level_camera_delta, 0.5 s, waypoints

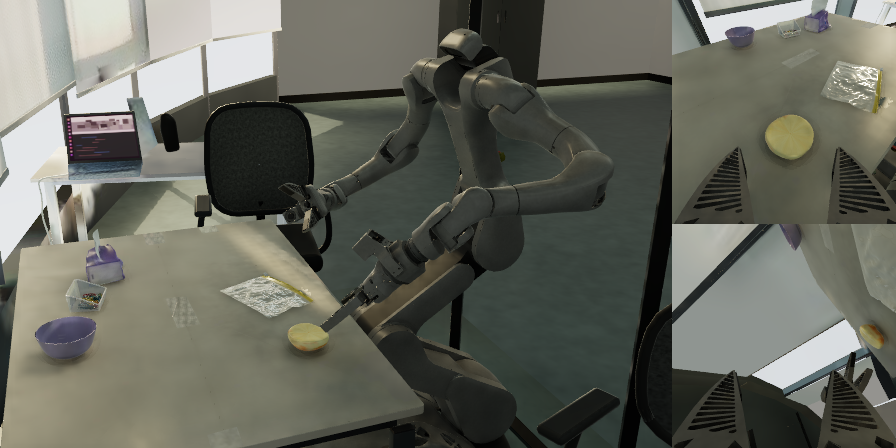R -111 618 1818, -26 -24 -94, 48 81 -34, 119. L 1 737 1438, -67 71 24, 34 1 94, 119. Camera 834, 0 34 94, 100 0 0

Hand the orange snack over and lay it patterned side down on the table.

done
